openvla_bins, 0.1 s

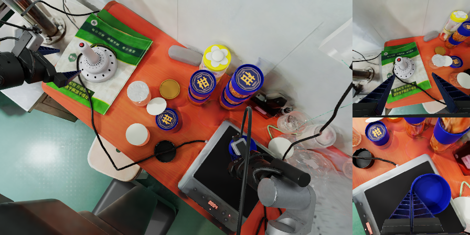R 211 138 780, -25 -22 94, 87 -48 12, 4. L -349 -181 672, 49 -39 78, 73 68 -12, 103. Camera 885, 0 -18 -98

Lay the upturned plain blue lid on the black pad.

142 142 125 127 132 133 0 128 128 128 128 128 128 254
